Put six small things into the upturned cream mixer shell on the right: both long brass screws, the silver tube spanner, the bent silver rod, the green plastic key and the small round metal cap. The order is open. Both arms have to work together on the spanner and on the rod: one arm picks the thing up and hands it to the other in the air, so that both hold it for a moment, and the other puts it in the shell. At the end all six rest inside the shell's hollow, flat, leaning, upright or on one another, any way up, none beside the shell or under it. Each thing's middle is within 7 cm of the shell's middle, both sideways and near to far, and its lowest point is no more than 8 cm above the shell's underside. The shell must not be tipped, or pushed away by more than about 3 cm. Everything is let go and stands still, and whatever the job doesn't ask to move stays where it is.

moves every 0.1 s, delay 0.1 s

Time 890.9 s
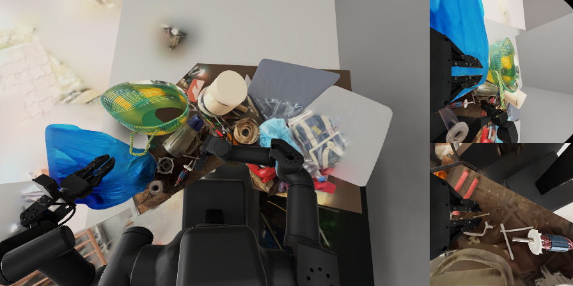C581 R490741275500600500413499549019e566641247 L395655259537558573590498456021e396651146

R501502498500500500480
R501502498500500500480
R501503498500500500487
R501503499
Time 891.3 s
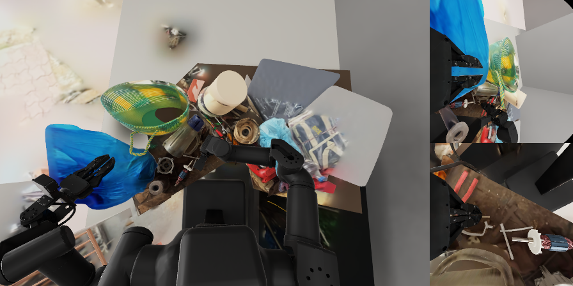C581 R490741275499600501413499549002e566641247 L395655259537558573590498456021e396651146

R501502499
R501502499
R503498502
R505493505
R506489508
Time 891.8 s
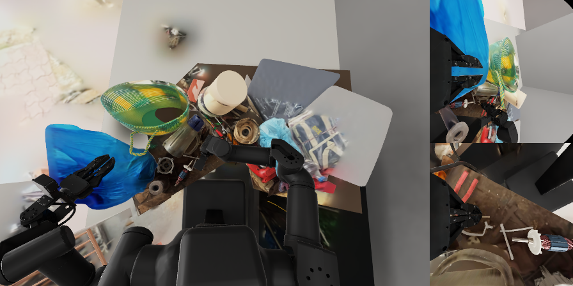C581 R491740275500600500413500549002e567641247 L395655259537558573590498456021e396651146

R503486510
R502489508
R501494505
R500497502
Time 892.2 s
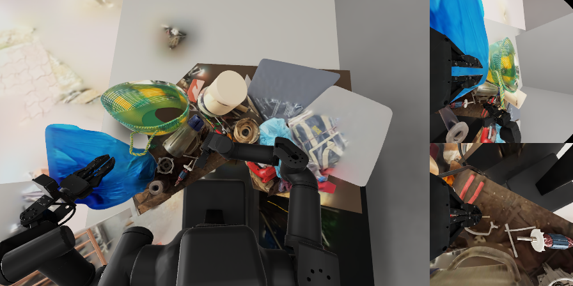C581 R492737278500600500413500549002e568639248 L395655259537558573590498456021e396651146

R499498501
R499498501
R499498501
hold
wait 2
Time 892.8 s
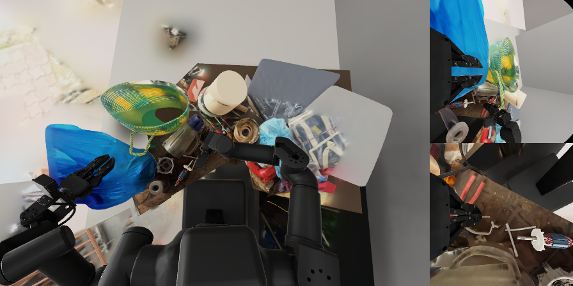C581 R492736278500600500413500550002e572635248 L395655259537558573590498456021e396651146

hold
R510492508500505499499e507493502
R537470528500516499499e525475504
R570443548502529498499e548453503
R590420554503537498499e562438495
R589412539502537500499e562435485
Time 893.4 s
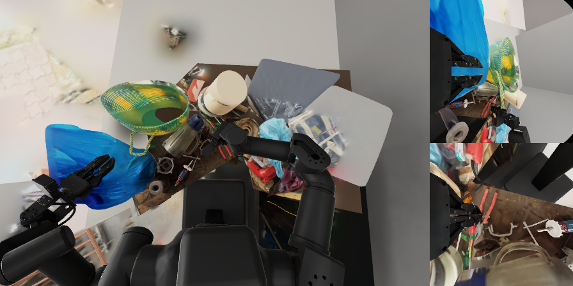C581 R520713292501600498441502581002e585622247 L395655259537558573590498456021e396651146

R575421522502532501499e553445478
R548447509502521501499e534465481
R519477503502508501499e514485491
R504494501
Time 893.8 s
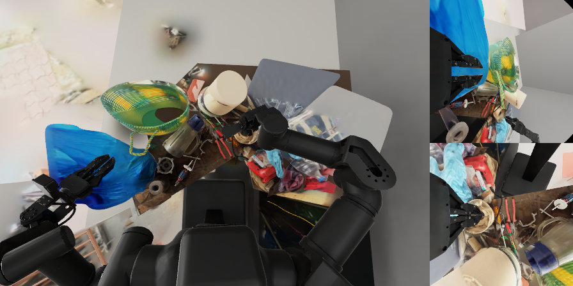C581 R536695296500600500463500593002e598609242 L395655259537558573590498456021e396651146

hold
hold
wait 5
R502510503e498505501
R508534510e497516501
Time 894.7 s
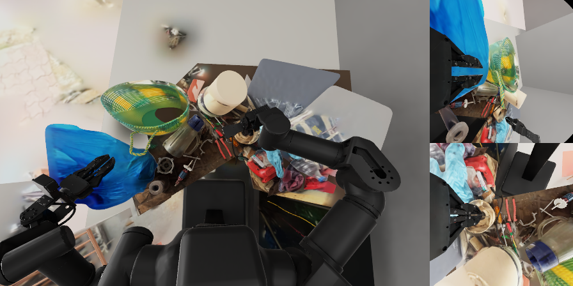C581 R537698297499600502463498593002e599611242 L395655259537558573590498456021e396651146

R517563513e495530501
R524581507e495538499
R526579499e495537497
R520556494e496526497
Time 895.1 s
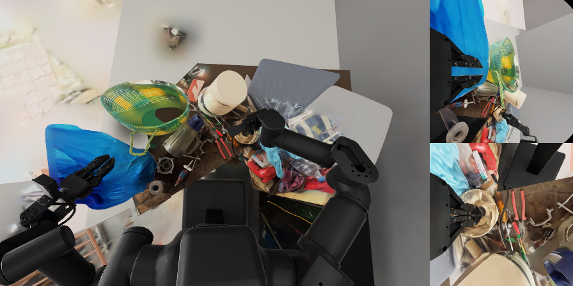C581 R544723301499600502463498593002e598619241 L395655259537558573590498456021e396651146

R509526495e498512499
R500506499
R498500500
hold
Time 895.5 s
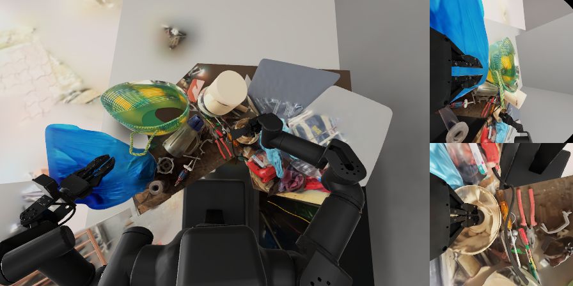C581 R547729300500600500463500593002e597623241 L395655259537558573590498456021e396651146

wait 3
R499500500500500500514
R499500500499500500511
R499501500499500500508
hold
hold
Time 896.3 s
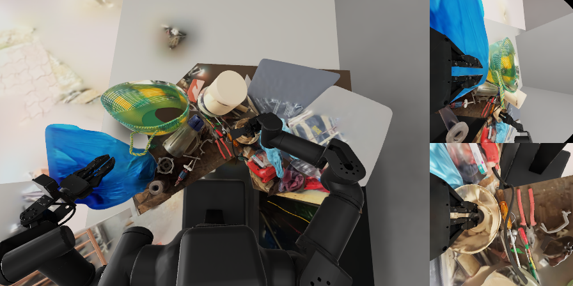C581 R547729300500600500463500593011e597623241 L395655259537558573590498456021e396651146

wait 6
R492479502e501493501
R477441502e502480503
R472428504e502476504
R483456506503499501500e502485502
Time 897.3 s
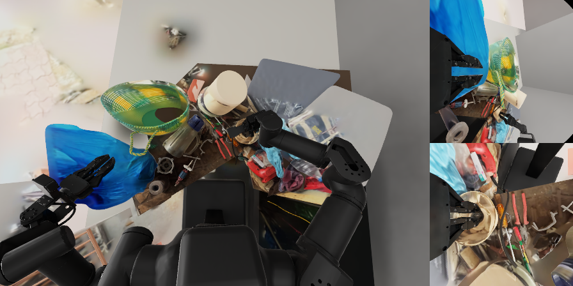C581 R539711300500600499463501593011e597619242 L395655259537558573590498456021e396651146

R497488503
R503499501
R502500500
R502500500
R502500501
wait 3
R494500502501500499500e494501504
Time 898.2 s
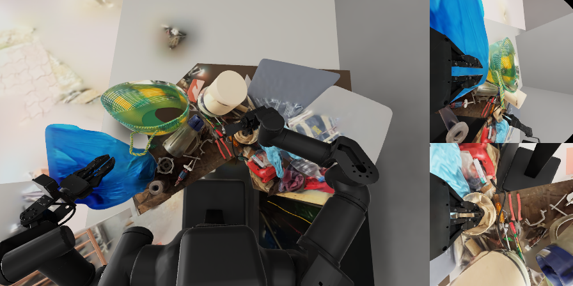C581 R539709300500600500463500593011e595617244 L395655259537558573590498456021e396651146

R475499506503498495500e477503514
R449498508505495492500e455506525
R427496504507493492500e439508528
R421493499508494494500e434508523
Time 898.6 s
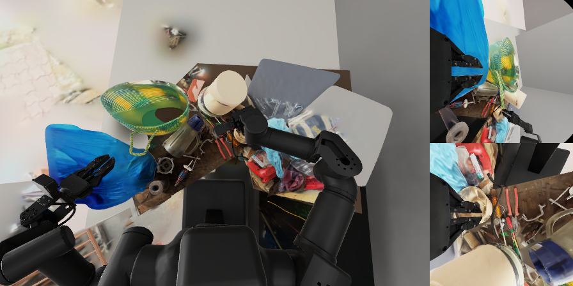C581 R523708304510599508459497591011e583619249 L395655259537558573590498456021e396651146

R427492493507495496500e440507516
R449494493504496498500e459505508
R477499495e482503503
R495500498
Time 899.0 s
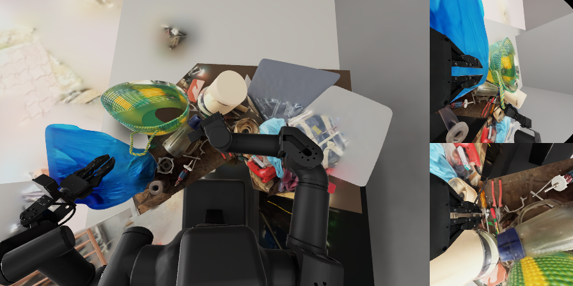C581 R503705302513598515454492589011e566621254 L395655259537558573590498456021e396651146

hold
hold
R498501499
R498501499
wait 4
R510519506505499495500e497509499
R530555519515494486500e489527495
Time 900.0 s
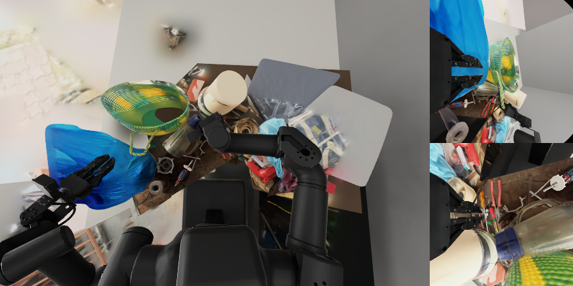C581 R504707304515597519454490588011e564624254 L395655259537558573590498456021e396651146

R543580521521488478500e484541490
R536568509516487481500e486537490
R518533500507493491500e494518494
R505508499502499497500
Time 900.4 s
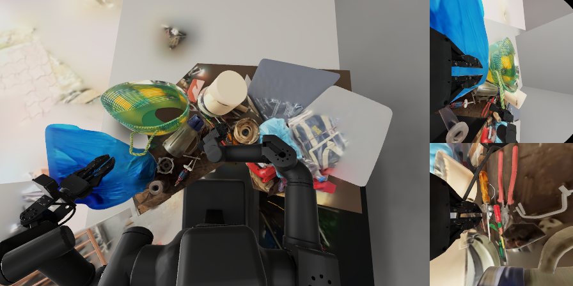C581 R516730310531585542439484578011e560633252 L395655259537558573590498456021e396651146

R500499502
hold
hold
hold
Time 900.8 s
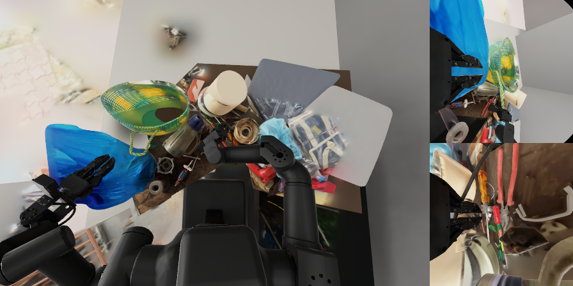C581 R516730310531585543439483578011e559635251 L395655259537558573590498456021e396651146

hold
R505504501500503500500
R509508502500507500500
R510511501500509500500
R506509500500506501500
R503509500499503501500
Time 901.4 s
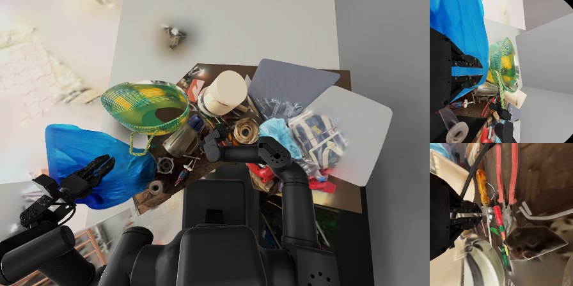C581 R520733311535585540447483583011e558637250 L395655259537558573590498456021e396651146

R503510502
R503510503e502514493
R501507501e503513494
R503508499
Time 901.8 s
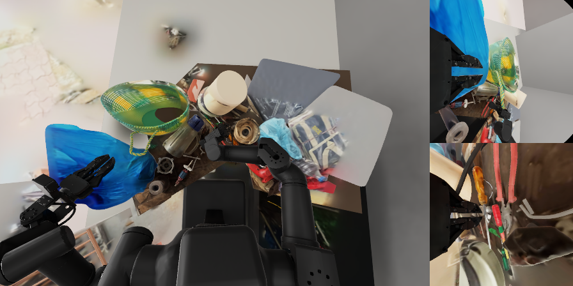C581 R520736312535585539447483583011e558640249 L395655259537558573590498456021e396651146

R503507501
R502505501
R500502500
R499502499500500500489
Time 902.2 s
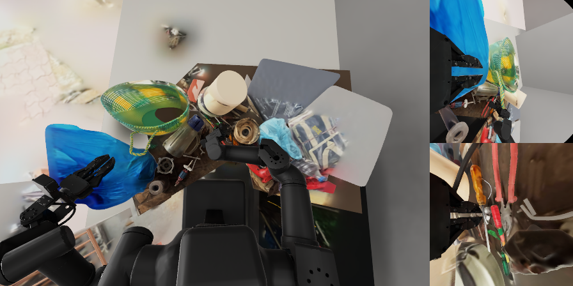C581 R521737312535585539448483584009e558642248 L395655259537558573590498456021e396651146

R499502499500500500489
R499501499500500500493
R499501499
hold
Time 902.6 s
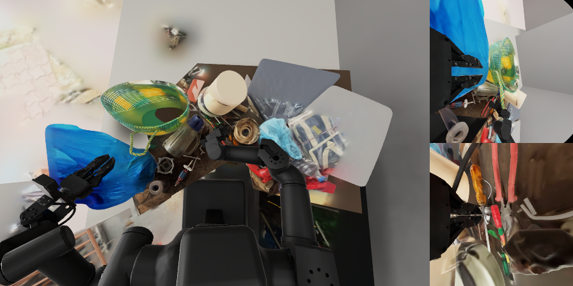C581 R521738313535585539448483584004e558642248 L395655259537558573590498456021e396651146

hold
R497496498
R495490496
R493486496
R493483500
R494483501e503498501
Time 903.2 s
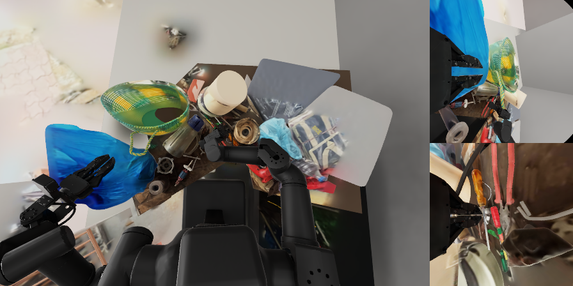C581 R519734310535585538448484584004e558641249 L395655259537558573590498456021e396651146

R496488502e504501499
R500496500
R502499500
R502498502
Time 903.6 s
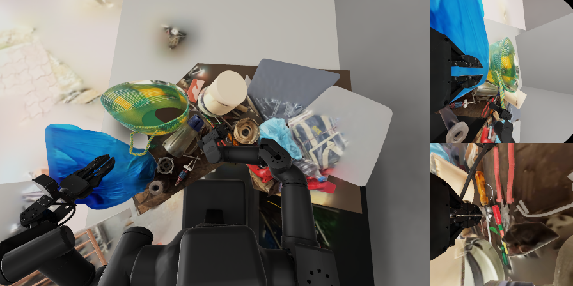C581 R518732310535585539447484583004e558640249 L395655259537558573590498456021e396651146

R502498502
R502498502
R501498501
hold
hold
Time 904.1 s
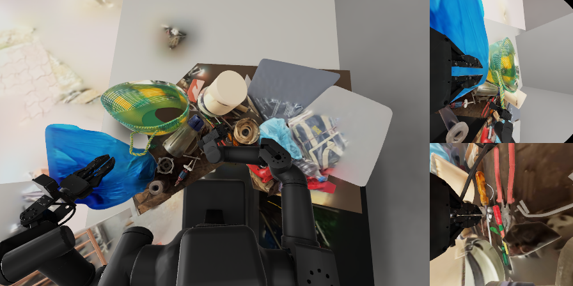C581 R518731310535585539448483584004e560639249 L395655259537558573590498456021e396651146

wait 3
R499493498498503503497e503496502
R493475490493511510497e511485506
R484449481488518518497e518473510
R475429477486519523497e523465510
R474425477487515521497e523466508
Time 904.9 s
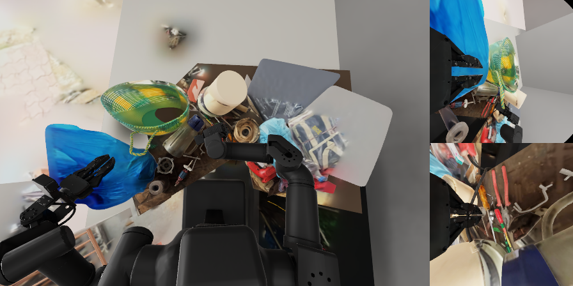C581 R513715302522596517470490595004e564633251 L395655259537558573590498456021e396651146

R482444484492508514497e516476504
R491474494497502507497e508489502
R498494498
hold
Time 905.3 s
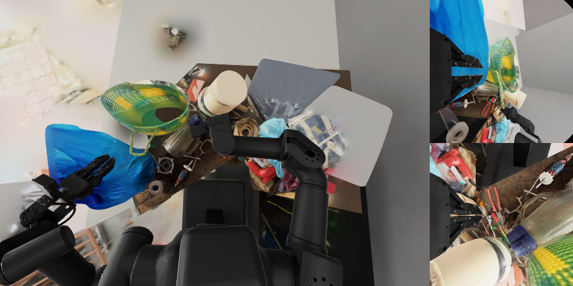C581 R509701298511599509478494597004e569625253 L395655259537558573590498456021e396651146

hold
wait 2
R510502503499501500497e507500498
R534507509497503502497e527500493
R561512513495506504497e550499484
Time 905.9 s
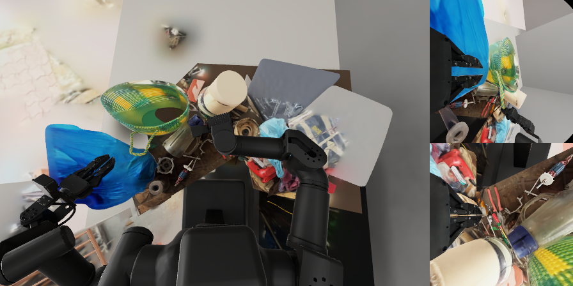C581 R513702299509599507479495598004e575625251 L395655259537558573590498456021e396651146

R576512512494508506497e561498476
R570508508496507508497e557497473
R548504504498506506497e539497479
R521502500499503502497e516499490
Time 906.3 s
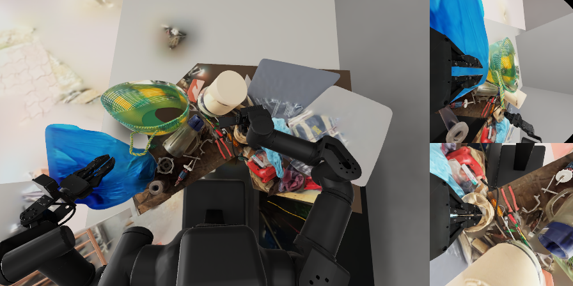C581 R539705302501600501489500599004e592624244 L395655259537558573590498456021e396651146

R503501499
hold
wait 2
R507521501e501509497
R522559501e503523490
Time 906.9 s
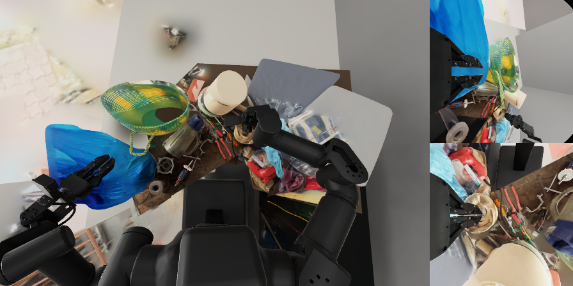C581 R540707303500600501488499599004e595626241 L395655259537558573590498456021e396651146

R529572497e504527488
R521545491497502499497e503516492
R506513496
hold
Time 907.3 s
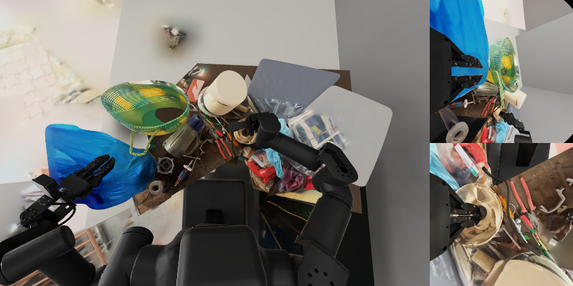C581 R547726302500600500489500599004e596632239 L395655259537558573590498456021e396651146

hold
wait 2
R500500500500500500526
R500499500500500500526
R500500500500500500521
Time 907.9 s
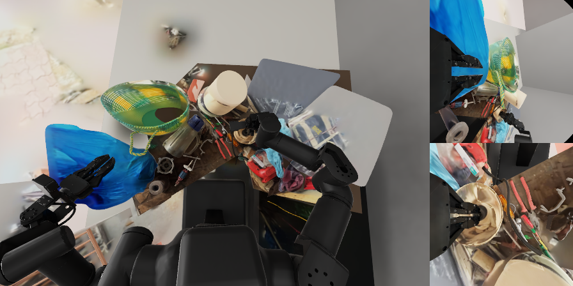C581 R548726302500600500489500599021e596632239 L395655259537558573590498456021e396651146

R500500500500500500508
hold
hold
hold
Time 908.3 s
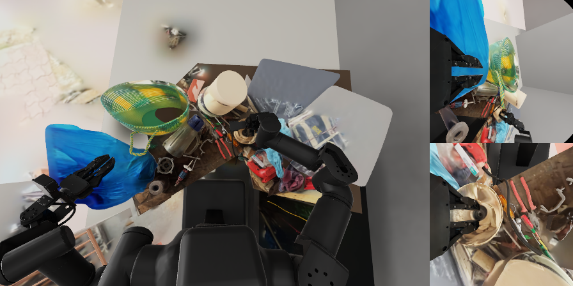C581 R547725302499600499489501599028e597629239 L395655259537558573590498456021e396651146

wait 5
R489481499500499504500e505493499
R469445495500498511500e512480499
R467433495501498512500e514475498
R483459500502499506500e508485499
R498490499
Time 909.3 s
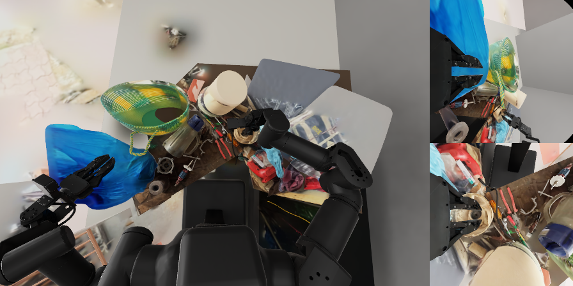C581 R537707301488599500487498599028e599626238 L395655259537558573590498456021e396651146

R502501498
R502501499
R502501499
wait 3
R494502501500498499500e494501504
R476505504500493497500e478502515
R452508506500487494500e458503527
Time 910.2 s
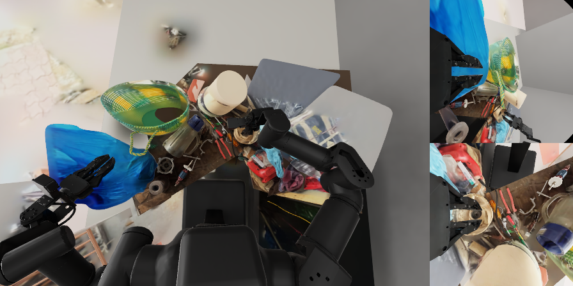C581 R532709301491600499481499598028e592625243 L395655259537558573590498456021e396651146

R438507508501483492500e443502531
R436505506502482491500e439500528
R445502505503485491500e445498521
R463500502503490494500e462498512
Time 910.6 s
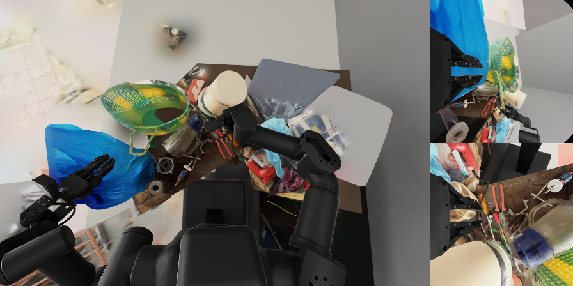C581 R511711303502600500462501592028e578626250 L395655259537558573590498456021e396651146

R483499501501496498500e484498505
R496499501
R499499502
hold
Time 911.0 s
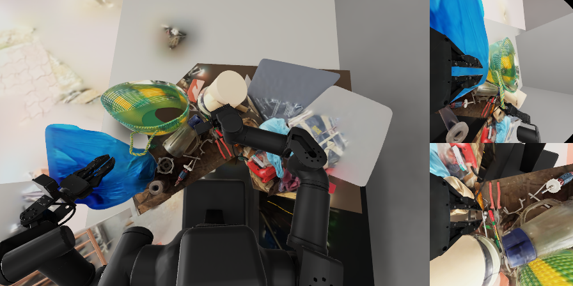C581 R508711304504600501459501591028e571625252 L395655259537558573590498456021e396651146

hold
hold
hold
R498502503501499500500e498501500
